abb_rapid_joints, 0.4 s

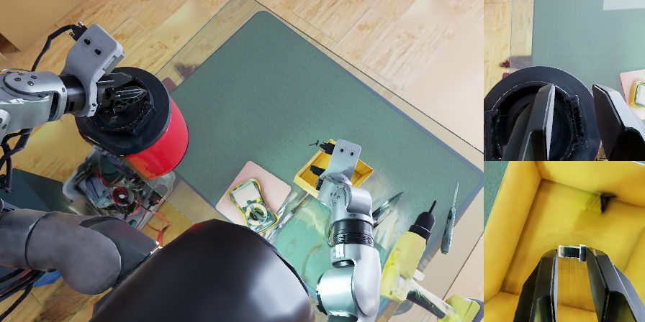R joints -77 -5 50 56 69 47 -19, 360 3 45, 42 15 -89, 36 -93 1, 20. L joints 62 65 107 -26 -103 75 -9, 163 326 300, 69 0 -72, 0 -100 0, 29. Camera 100 25 765, 20 19 -96, 70 -71 0
T_ROB_R: MoveAbsJ [-76.5,-5.3,49.9,55.9,69.3,46.9,-18.8], vmax, fine, tool0;
T_ROB_R: g_MoveTo 19.9;
T_ROB_L: MoveAbsJ [62.0,65.2,107.0,-25.8,-102.7,75.0,-8.6], vmax, fine, tool0;
T_ROB_L: g_MoveTo 29.3;

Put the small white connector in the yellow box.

T_ROB_R: MoveAbsJ [-76.7,-5.3,50.0,56.1,69.3,46.8,-18.7], vmax, fine, tool0;
T_ROB_R: g_MoveTo 35.9;
T_ROB_L: g_MoveTo 29.9;
